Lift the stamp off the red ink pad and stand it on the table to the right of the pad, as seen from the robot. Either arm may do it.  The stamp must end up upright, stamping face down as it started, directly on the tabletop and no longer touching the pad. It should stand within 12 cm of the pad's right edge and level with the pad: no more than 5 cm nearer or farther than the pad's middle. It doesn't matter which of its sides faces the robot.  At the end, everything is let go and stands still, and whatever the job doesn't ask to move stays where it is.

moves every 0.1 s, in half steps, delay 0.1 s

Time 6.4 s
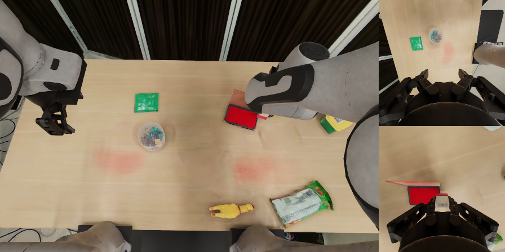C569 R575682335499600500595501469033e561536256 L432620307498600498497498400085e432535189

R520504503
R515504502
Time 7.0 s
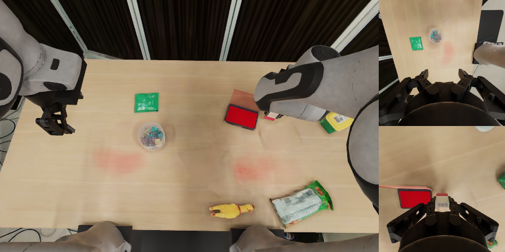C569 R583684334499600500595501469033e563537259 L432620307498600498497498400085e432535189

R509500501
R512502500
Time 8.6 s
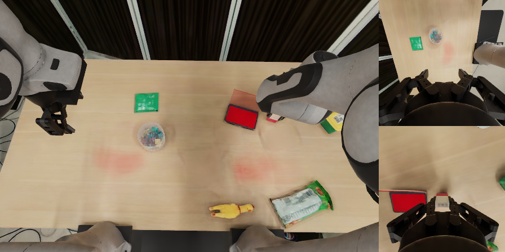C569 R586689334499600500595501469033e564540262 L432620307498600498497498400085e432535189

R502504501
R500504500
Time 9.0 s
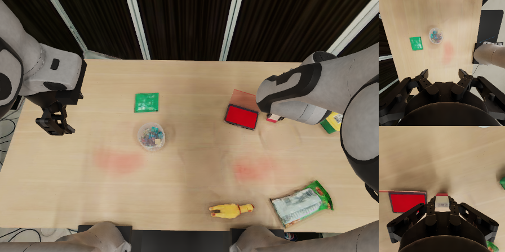C569 R586689334499600500595501469033e564540263 L432620307498600498497498400085e432535189

R500502500500500500532
R500502500500500500525
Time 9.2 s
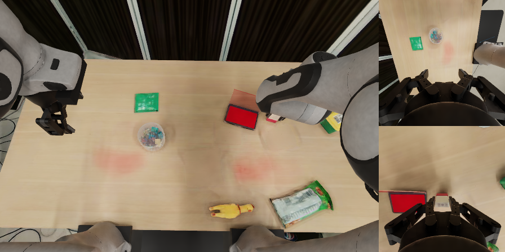C569 R586689334499600500595501469044e564540263 L432620307498600498497498400085e432535189

R500502500500500500516
R500500500500500500509
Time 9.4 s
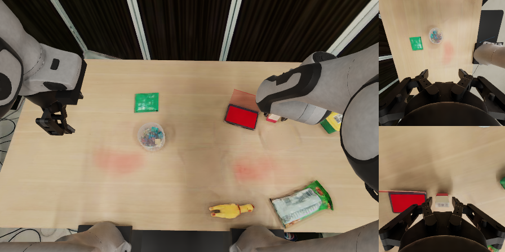C569 R586689334499600500595501469060e565540263 L432620307498600498497498400085e432535189

R500500500
hold
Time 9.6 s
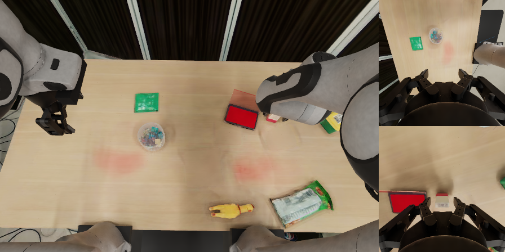C569 R586690334499600500595501469065e565540263 L432620307498600498497498400085e432535189

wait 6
R500498500
R500492500
R500484500
R500456500
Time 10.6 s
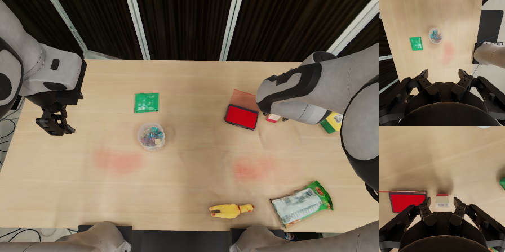C569 R586689335499600500595501469065e565540262 L432620307498600498497498400085e432535189

R501434498
R500422496
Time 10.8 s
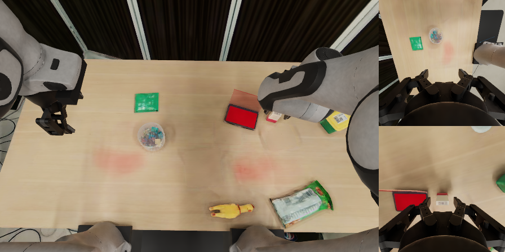C569 R586684335499600500595501469065e564538259 L432620307498600498497498400085e432535189

R499426494
R498464496
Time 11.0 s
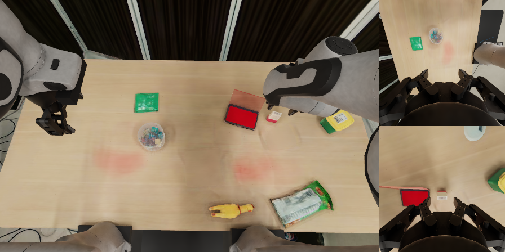C569 R586675335499600500595501469065e564534252 L432620307498600498497498400085e432535189

R499490497
R499510497
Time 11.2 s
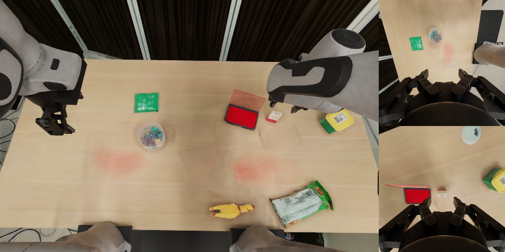C569 R586672335499600500595501469065e563533249 L432620307498600498497498400085e432535189

R500506500
hold
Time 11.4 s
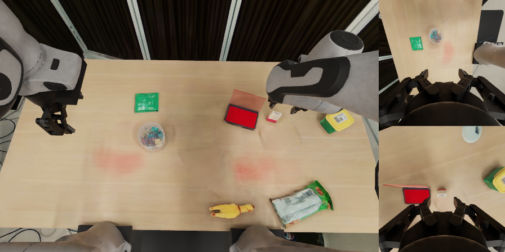C569 R586673334499600500595501469065e563533250 L432620307498600498497498400085e432535189

hold
hold
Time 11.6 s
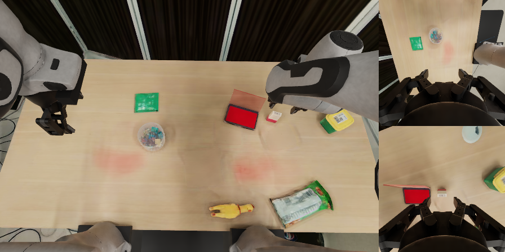C569 R586673335499600500595501469065e563533250 L432620307498600498497498400085e432535189

hold
hold
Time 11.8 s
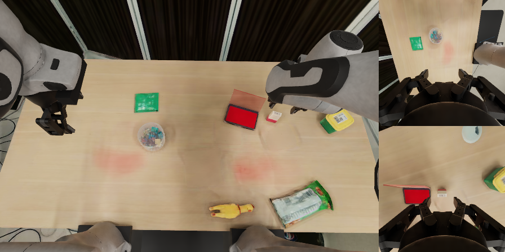C569 R586673335499600500595501469065e563533250 L432620307498600498497498400085e432535189

hold
hold
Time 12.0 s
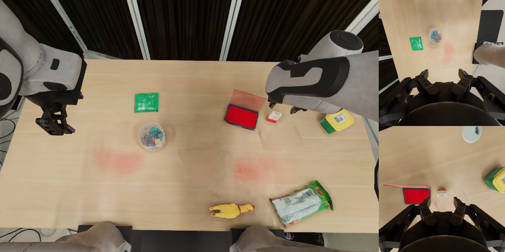C569 R586673335499600500595501469065e563533250 L432620307498600498497498400085e432535189

hold
hold
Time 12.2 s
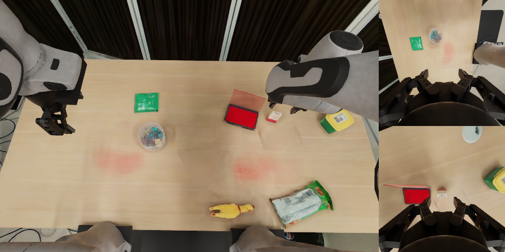C569 R586673334499600500595501469065e563533250 L432620307498600498497498400085e432535189

hold
hold
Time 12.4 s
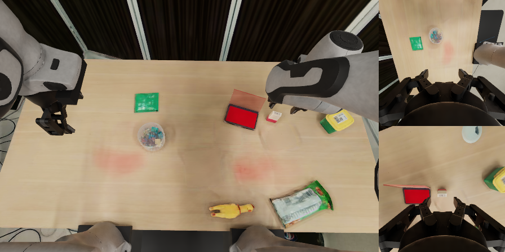C569 R586673334499600500595501469065e563533250 L432620307498600498497498400085e432535189

hold
hold
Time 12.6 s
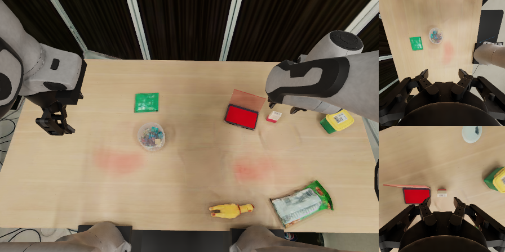C569 R586673334499600500595501469065e563533250 L432620307498600498497498400085e432535189

hold
hold
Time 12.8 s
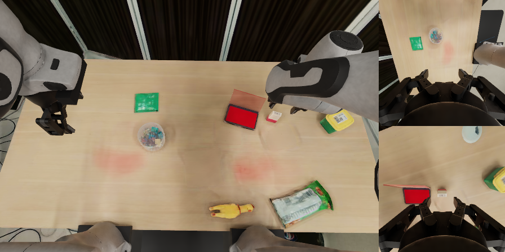C569 R586673334499600500595501469065e563533250 L432620307498600498497498400085e432535189

done
